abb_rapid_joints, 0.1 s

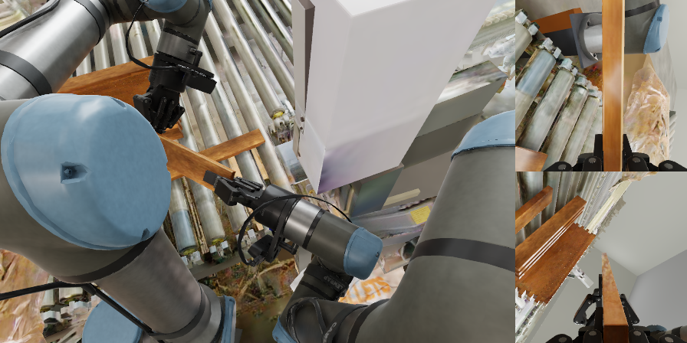R joints -18 -119 -135 74 91 -125, 296 211 242, 26 97 0, -55 15 82, 17. L joints -76 -103 -88 -129 114 108, 353 373 249, -79 20 -57, -55 15 82, 16. Camera 67 -10 743, 45 24 -86, 27 -96 -13
T_ROB_R: MoveAbsJ [-18.0,-118.7,-134.8,73.6,91.4,-125.0], vmax, fine, tool0;
T_ROB_R: g_MoveTo 16.5;
T_ROB_L: MoveAbsJ [-75.6,-103.3,-87.9,-128.7,114.5,108.4], vmax, fine, tool0;
T_ROB_L: g_MoveTo 16.2;

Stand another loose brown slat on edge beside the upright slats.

T_ROB_R: g_MoveTo 0.0;
T_ROB_L: g_MoveTo 0.0;
